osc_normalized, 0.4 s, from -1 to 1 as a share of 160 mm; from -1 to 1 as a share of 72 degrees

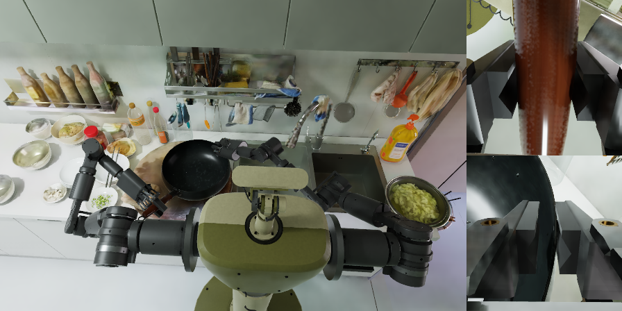R 587 191 361, 59 59 -55, 79 -57 24, 11. L 210 368 401, -49 -78 -40, 18 -54 83, 27. Camera -300 51 1392, 63 4 -78, 6 -100 -1

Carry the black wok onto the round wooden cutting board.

[0.005, -0.001, 0.017, 0.004, -0.001, 0.000, 0.21, 0.005, 0.004, 0.010, -0.001, -0.006, 0.000, -0.39]
